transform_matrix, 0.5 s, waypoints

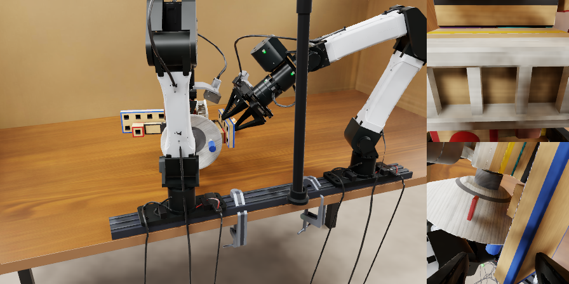R 108 87 182, 17 73 -66, 18 -68 -71, 50. L 215 183 163, -2 1 -100, -97 26 2, 63. Camera -722 420 517, 87 -30 -40, -33 -95 -1
right matrix: 0.969 0.182 0.169 0.108 0.001 -0.683 0.730 0.087 0.248 -0.707 -0.662 0.182; gripper: 0.050
left matrix: -0.256 -0.967 -0.015 0.215 -0.967 0.256 0.013 0.183 -0.008 0.018 -1.000 0.163; gripper: 0.063

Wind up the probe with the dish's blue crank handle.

right matrix: 0.960 0.139 0.245 0.120 -0.078 -0.703 0.707 0.096 0.270 -0.697 -0.664 0.184
left matrix: -0.256 -0.967 -0.015 0.215 -0.967 0.256 0.014 0.183 -0.009 0.018 -1.000 0.163; gripper: 0.023
